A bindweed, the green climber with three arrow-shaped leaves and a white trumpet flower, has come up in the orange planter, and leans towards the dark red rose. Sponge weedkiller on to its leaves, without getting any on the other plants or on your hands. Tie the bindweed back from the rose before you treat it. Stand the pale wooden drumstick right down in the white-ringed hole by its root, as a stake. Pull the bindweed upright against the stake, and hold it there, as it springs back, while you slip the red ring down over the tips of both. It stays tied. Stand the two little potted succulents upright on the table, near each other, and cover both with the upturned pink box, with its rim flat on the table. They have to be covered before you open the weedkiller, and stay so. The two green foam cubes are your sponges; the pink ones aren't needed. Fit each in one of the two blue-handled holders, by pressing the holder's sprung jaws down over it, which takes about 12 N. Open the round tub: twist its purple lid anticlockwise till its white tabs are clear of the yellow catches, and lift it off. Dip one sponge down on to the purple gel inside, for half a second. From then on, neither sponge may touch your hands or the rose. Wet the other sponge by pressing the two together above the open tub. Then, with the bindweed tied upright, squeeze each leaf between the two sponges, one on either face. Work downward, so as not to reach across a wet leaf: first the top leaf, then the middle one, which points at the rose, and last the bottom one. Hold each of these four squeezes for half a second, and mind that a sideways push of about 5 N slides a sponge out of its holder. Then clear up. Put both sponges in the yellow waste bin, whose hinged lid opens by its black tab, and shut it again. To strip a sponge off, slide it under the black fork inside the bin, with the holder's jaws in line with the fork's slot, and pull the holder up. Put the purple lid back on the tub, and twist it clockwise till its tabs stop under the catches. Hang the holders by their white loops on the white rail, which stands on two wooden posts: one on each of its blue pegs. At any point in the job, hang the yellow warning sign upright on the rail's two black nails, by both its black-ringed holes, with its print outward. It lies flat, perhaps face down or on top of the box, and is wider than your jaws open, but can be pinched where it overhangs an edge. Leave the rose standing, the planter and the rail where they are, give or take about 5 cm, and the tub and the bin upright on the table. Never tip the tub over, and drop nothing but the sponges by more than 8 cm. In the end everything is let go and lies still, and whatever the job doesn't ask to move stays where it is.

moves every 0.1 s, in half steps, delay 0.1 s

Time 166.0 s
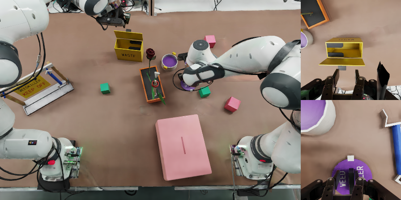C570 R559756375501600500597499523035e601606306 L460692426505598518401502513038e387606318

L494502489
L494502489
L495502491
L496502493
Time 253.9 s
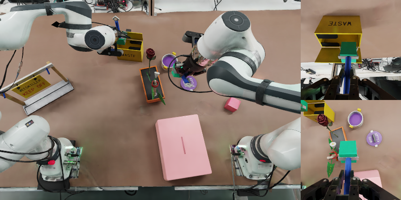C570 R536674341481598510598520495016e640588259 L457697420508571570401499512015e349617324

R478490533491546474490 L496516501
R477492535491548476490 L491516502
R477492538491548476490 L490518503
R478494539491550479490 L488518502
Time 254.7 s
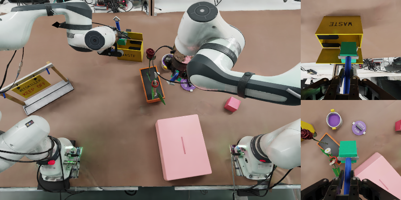C570 R527670338496600505583506445016e630588269 L458697420509571570401499513015e349617324

R492502543495532488490 L490516500
R494502544497530490490 L493514501
R495502541497532490490 L496510498
R493502539497532490490 L500508497
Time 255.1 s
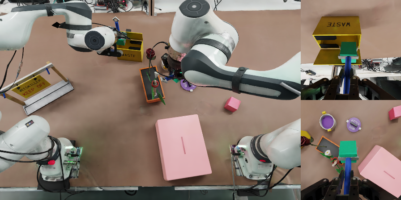C570 R524670338497600502571504430016e627588272 L456698420508571570401499513015e349617325

R492502538497532490490 L500508497
R491504539498532491490 L500508497
R496504539498522491490 L500508497
R502506540498512491490 L500508497
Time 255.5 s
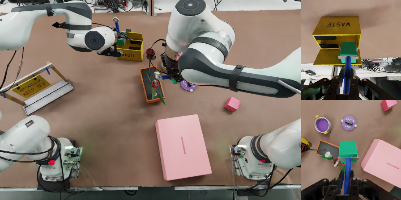C570 R521669338497600501558503418016e626589274 L456698420508571570401499513015e348617325

R506506542500504490490 L500508497
R508506540500500490490 L500506497
R509506539500500490490 L500504497
R509506539500498490490
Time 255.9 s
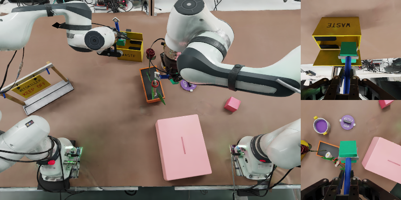C570 R521669338497600501555502416016e625589275 L456699420508572569401499513015e348618325

R511506538500498490490
R512506539500498490490 L499496498
R512506539500498490490 L499494498
R511506538500498490490 L499494498
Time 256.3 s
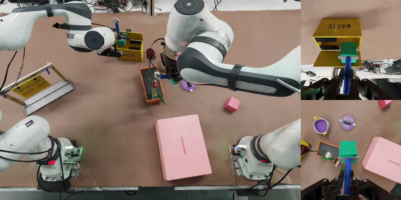C570 R521669338497600501554502416016e625589275 L456700420509572569401500513015e347619326

R511506538500498490490 L499496498
R508506538501498492490 L499496498
R505504535501498492490
R505502532502498493490
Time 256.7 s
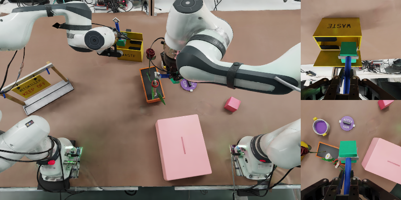C570 R521670339498600500554501416016e624589276 L457699420509572569401499513015e347619326

R506502529502498493490
R506502529502498493490
R506502529502498493490
R506502529502498493490
R506502529502498493490
R506502529501498494490
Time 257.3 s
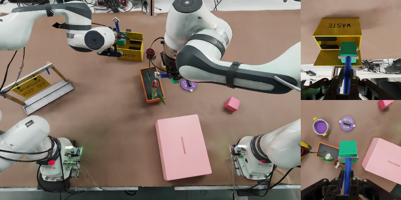C570 R521670339499600500554501416016e624589276 L456699420509572569401499513015e347619326

R503502523
R501502517
R502502512
R502500509
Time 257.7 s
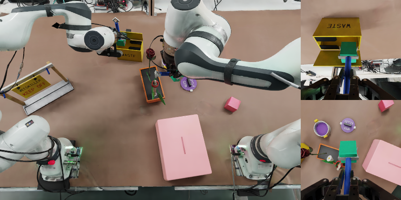C570 R522670342500600500554500416016e623589278 L456699420509572569401499513015e347619326

R504500507
R504500507
R502500506
R502500506
R502500506 L501514504
R502500506 L502528506
R502500506 L502544506
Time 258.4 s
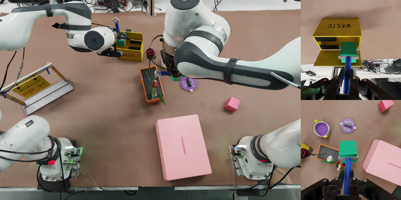C570 R522670342500600500554500416016e623589278 L456699420509572569401499513015e347619326

R502500506 L505560506
R501502504 L511570507
L515574506
L517574504498498494490e526524528
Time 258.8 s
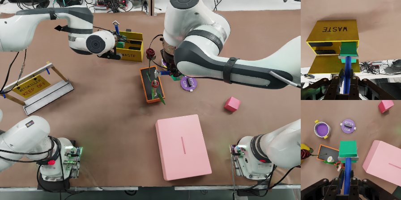C570 R522670343501600500554500416016e623589279 L455706420507572569401497514015e348621328

L517574504498498494490e526522528
L511572507499496496490
L512560511
L515536511501498494490
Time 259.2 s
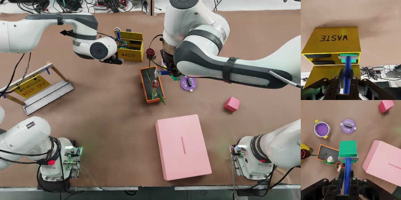C570 R522670343501600500555500416016e623590279 L455717420507572569401497514015e349624331

L516520513499498493490
L517508514499498493490
L521504516501498494490
L534504519
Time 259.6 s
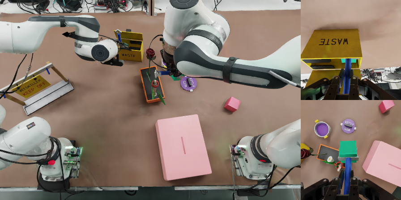C570 R522670343501600500555500417016e623590279 L455720420507573568401497514015e350626332

L545504523
L558506520
L565506516
L567508512
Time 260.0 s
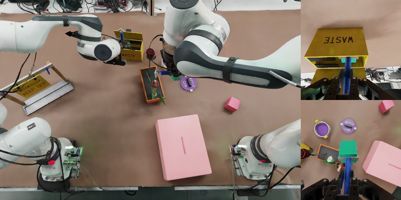C570 R522670343501600500555500417016e623590279 L460719420509572569401498515015e353627334

L567508509499494496490
L568508506499494496490e563510520
L566508508497494497490e565508519
L567508502496496495490
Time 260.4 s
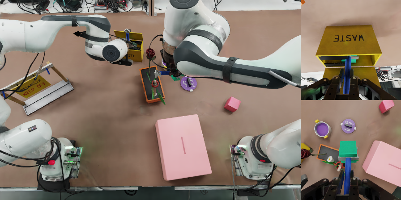C570 R522670343501600500555500417016e623590279 L468719421508571570401497515015e359629337

L569508495496496495490
L551502496496496495490
L530500499495494497490
L515484503495494497490
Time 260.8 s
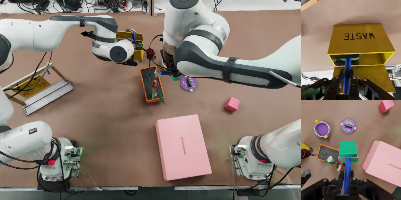C570 R522670343501600500555500417016e623590279 L476719420509571570401497516015e365629338

L508470504495494497490
L507454502495494497490
L504442502496496498490
L503434503
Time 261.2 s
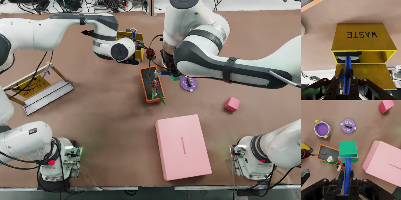C570 R522670343501600500555500417016e623590279 L477717420509572569401499514015e365629338

L503424503
L503418503e512446467
L503412503e513440463
L500412503504498505490
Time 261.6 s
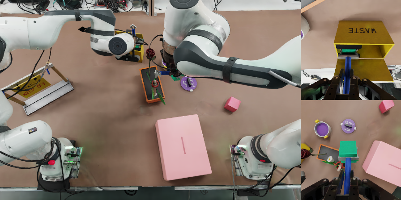C570 R522670343501600500555500417016e623590279 L478710420510573567401501514015e363627337

L495418504504496505490
L493440504504496505490
L491460505504496505490
L490478503501496504490
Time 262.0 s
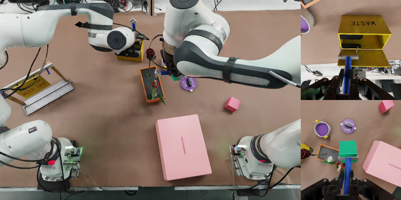C570 R522670343501600500555500417016e623590279 L479700420511572568401501514015e364623334

L490486503
L491488502
L491488502
L491488502
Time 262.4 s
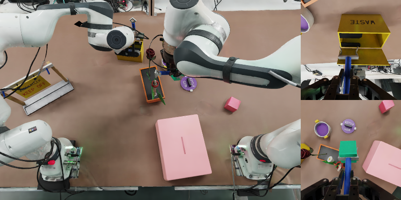C570 R522670343501600500555500416016e623590279 L478700420510572569401501514015e364622334

L491488502
L491488502
L491488502
L491488502
L493486504
L495486507
L497490505
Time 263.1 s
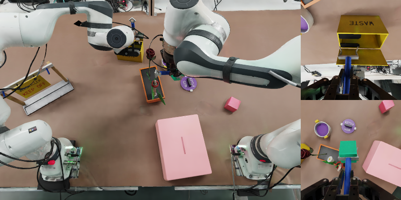C570 R522670343501600500555500416016e623590279 L477699420509573568401500513015e364621333

L501496504
L504502502
L507506499
L507508499
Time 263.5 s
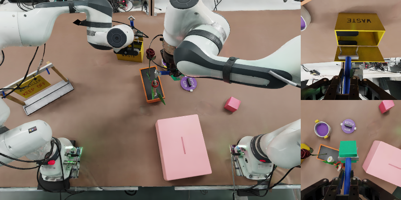C570 R522670343501600500555500416016e623590279 L476697421507572569401499512015e365619331

L509508498
L509506498
L510506500
L510506500
L510506500
L510506500
L510506500
L510506500
L507504499
L506502501
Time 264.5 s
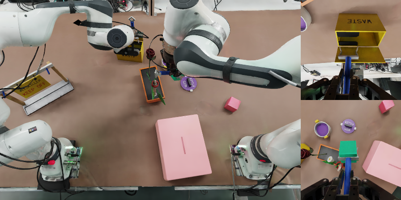C570 R522670343501600500555500416016e623590279 L477698420508572569401499512015e365619331

hold
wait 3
L481492490
L467484478
L458480475
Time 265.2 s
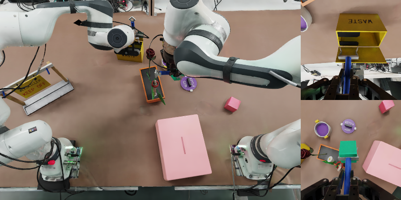C570 R522670343501600500555500416016e623590279 L477698420508572568401499512015e365619331

L449484467
L448490462
L451496463
L458498465
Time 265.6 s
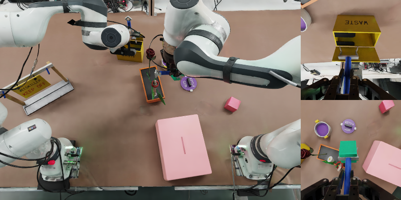C570 R522670343501600500555500416016e623590279 L472696418509573568401500512015e361617329

L463498468
L469496471
L471496475
L471494475
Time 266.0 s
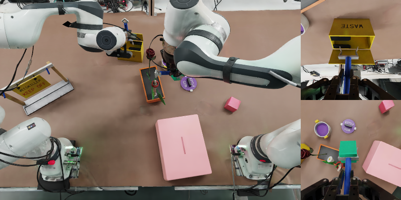C570 R522670343501600500555500416016e623590279 L468696416509573568401499513015e357615326

L472492476e486472467
L478492479e490474472
L482490484
L486490486
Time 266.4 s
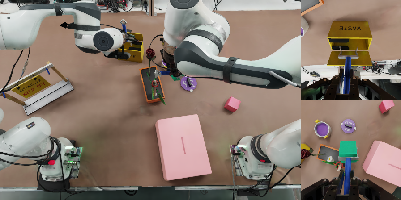C570 R522670343501600500555500416016e623590279 L466697414509573567401500514015e356614325

L489490486
L491492486
L490492488
L490492488
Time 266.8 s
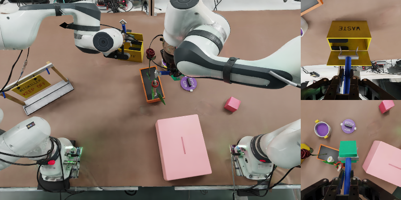C570 R522670343501600500555500416016e623589279 L466697414509573568401499514015e356613324

L490492488
L490492488
L490492488
L490492490
L492492494
L496494498
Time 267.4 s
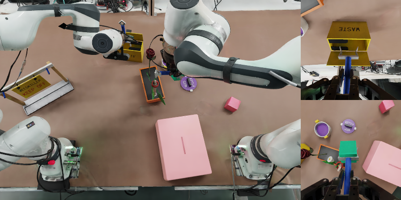C570 R522670343501600500555500416016e623589279 L465696412508573568401500513015e355612323

hold
hold
L503498503
L503498503
